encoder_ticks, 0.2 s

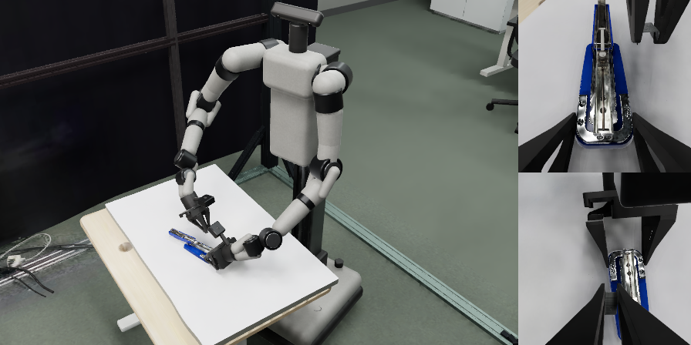R joints -1 44 -30 -108 -10 15 -56, 431 -69 85, 4 65 -76, 100 -6 0, 12. L joints -4 12 -22 -63 -21 -17 -61, 460 -20 17, 0 -82 -57, -100 1 -1, 56. Torso joints 640. Base. Camera 1396 920 1255, -65 -51 -56, -62 78 0
2033,2543,1710,821,1931,2218,1406,12,1997,2181,1803,1332,1805,1852,1358,56,640,0,0,2048

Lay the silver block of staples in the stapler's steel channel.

2023,2511,1706,861,1912,2201,1400,0,1997,2181,1803,1332,1805,1852,1358,16,640,0,0,2048
